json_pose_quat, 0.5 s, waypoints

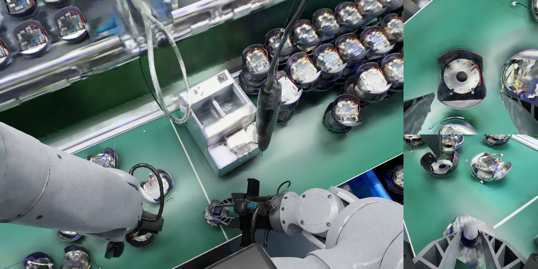R 163 -92 52, 43 60 -67, 82 -58 1, 20. L 224 85 61, 0 1 -100, 60 80 0, 74. Camera 94 -15 802, 32 -15 -94, -43 -90 0
{"right": {"position": [0.163, -0.092, 0.052], "rotation": [0.183, -0.812, -0.422, -0.361], "gripper": 0.020}, "left": {"position": [0.224, 0.085, 0.061], "rotation": [0.002, -0.316, -0.949, -0.003], "gripper": 0.074}}

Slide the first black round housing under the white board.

{"right": {"position": [0.159, -0.104, 0.057], "rotation": [0.185, -0.811, -0.421, -0.361], "gripper": 0.008}, "left": {"position": [0.224, 0.086, 0.061], "rotation": [0.000, -0.314, -0.950, 0.000], "gripper": 0.075}}
